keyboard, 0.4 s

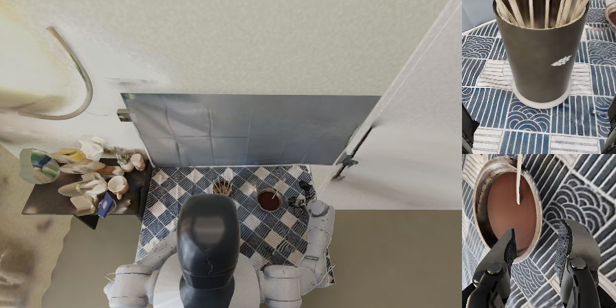R 366 1342 602, -49 68 54, 79 61 -5, 36. L -74 1280 549, 55 21 81, 82 0 -57, 120. Camera 1424, 2 82 57, 100 -3 0

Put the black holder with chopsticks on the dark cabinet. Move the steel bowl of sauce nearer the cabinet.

R> a16 f21 w10 x1 L> d28 f10 w41
